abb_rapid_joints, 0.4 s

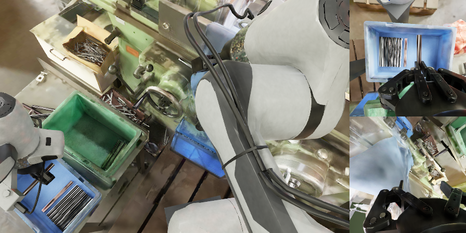R joints -4 -62 -8 -161 -2 127 -10, 350 -360 401, 48 2 -88, -1 100 2, 88. L joints -32 -24 -7 -165 -2 129 8, 226 135 145, -14 17 -98, 73 69 2, 11. Camera 45 -143 848, 39 -18 -90, -21 -97 11
T_ROB_R: MoveAbsJ [-3.8,-62.5,-7.6,-160.8,-2.5,127.2,-9.6], vmax, fine, tool0;
T_ROB_R: g_MoveTo 87.6;
T_ROB_L: MoveAbsJ [-32.0,-24.1,-7.5,-165.0,-1.7,129.1,7.8], vmax, fine, tool0;
T_ROB_L: g_MoveTo 11.1;

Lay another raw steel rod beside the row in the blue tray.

T_ROB_L: MoveAbsJ [-33.4,-23.0,-8.1,-166.5,-2.6,132.0,9.0], vmax, fine, tool0;
T_ROB_L: g_MoveTo 0.1;
